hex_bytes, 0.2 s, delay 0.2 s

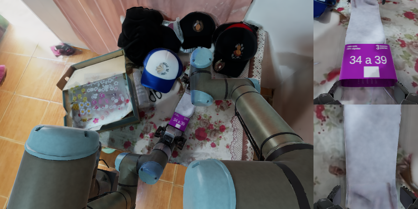R 111 827 352, 3 100 6, -89 0 46, 88. L 1 851 142, 32 72 62, 89 0 -46, 80. Camera 868, -10 95 31, 99 11 0

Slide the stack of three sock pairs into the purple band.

8058028BC800800800098800800800800800800147
